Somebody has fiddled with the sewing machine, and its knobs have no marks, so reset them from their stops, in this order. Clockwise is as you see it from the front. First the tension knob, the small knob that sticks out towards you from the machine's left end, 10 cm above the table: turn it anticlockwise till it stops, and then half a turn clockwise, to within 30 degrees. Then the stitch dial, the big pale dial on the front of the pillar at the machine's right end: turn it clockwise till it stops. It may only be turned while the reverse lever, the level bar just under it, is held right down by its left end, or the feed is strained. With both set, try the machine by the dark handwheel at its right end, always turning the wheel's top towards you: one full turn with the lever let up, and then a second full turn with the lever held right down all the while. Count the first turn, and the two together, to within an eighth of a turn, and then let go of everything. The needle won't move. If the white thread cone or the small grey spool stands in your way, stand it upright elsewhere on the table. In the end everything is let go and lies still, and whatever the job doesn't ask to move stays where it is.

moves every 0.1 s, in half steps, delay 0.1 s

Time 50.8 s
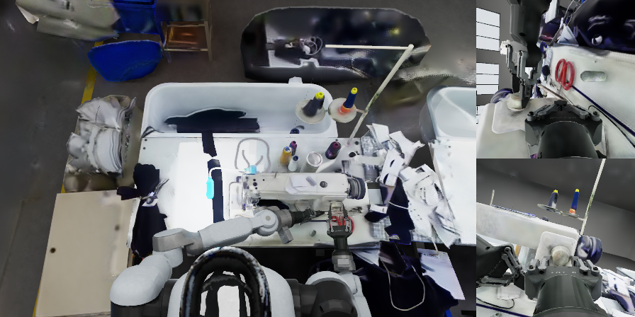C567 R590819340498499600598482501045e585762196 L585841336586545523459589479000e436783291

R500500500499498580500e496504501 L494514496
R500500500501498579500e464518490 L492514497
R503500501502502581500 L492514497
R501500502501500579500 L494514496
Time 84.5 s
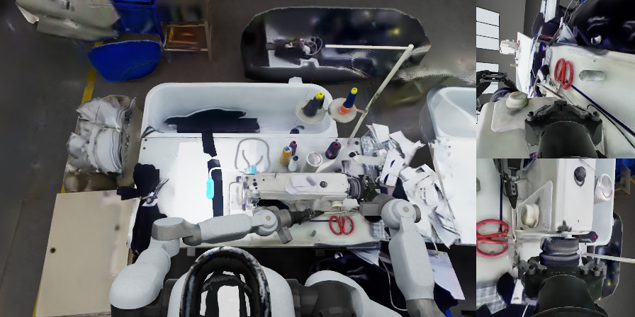C567 R612820357488581557498442582092e620747224 L584842336586546523459589479000e435778300

R501502497498500501492 L498512494
R502500499500500500492 L498512494
R502500499500500500492 L498512494
R500500500500500500492 L498512494
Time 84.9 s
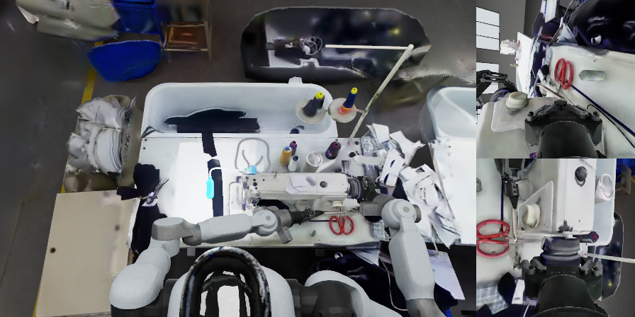C567 R612820357488582557498443582081e620747224 L584842336586545523459589479000e435778300

R500500500500500500492 L498512494
R500500500500500500492 L498512494
R501500502500500500492 L498512494
R501500502500500500495 L498512494
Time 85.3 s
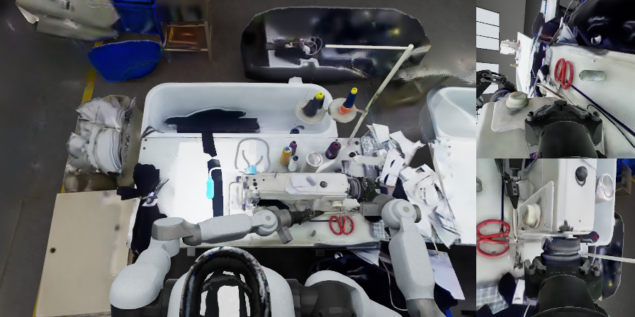C567 R612820357488582556498443582076e620747224 L584842336586545523459589479000e435778300

R501500502500500500495 L498512494
R500500500504500500506 L498512494
R502500499506500500500 L498512494
R500502500513500499500 L498512494
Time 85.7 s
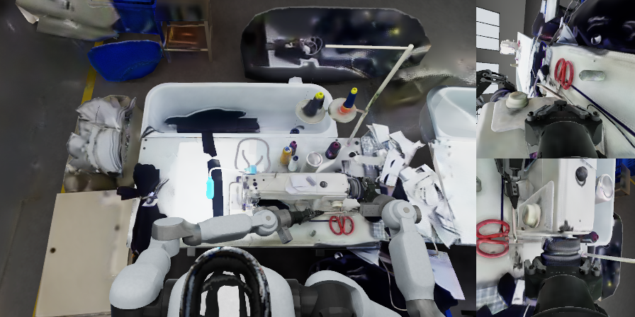C567 R612820357488581558498442581076e619747223 L584842336586545523459589479000e435778300

R499502498519500499500 L498512494
R499502498524502501500 L498512494
R499502498528502500500 L498512494
R499502498532502500500 L498512494
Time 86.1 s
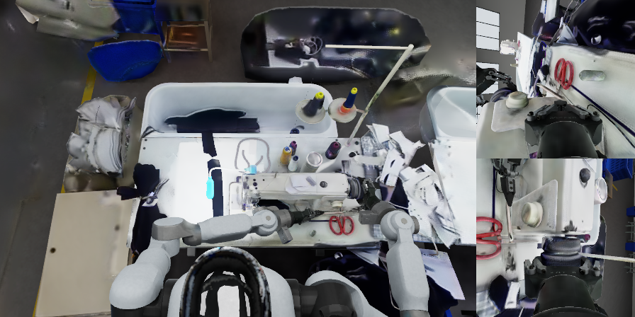C567 R612820358488571570498429571076e614751216 L584842336586545523459589479000e435778300

R499502498535500501500 L498512494
R499502498535500501500 L498512494
R501504497535500501500 L498512494
R502504499535500501500 L498512494
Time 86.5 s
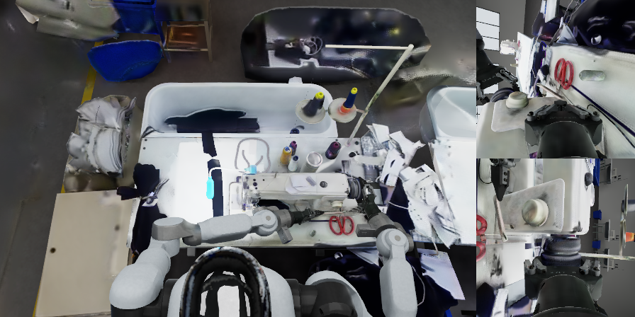C567 R612818359488549587497413549076e604757209 L584842336586545523459589479000e435778300

R502504499535502501500 L498512494
R502504499535502501500 L498512494
R502506499535500501500 L498512494
R502506499535500501500 L498512494
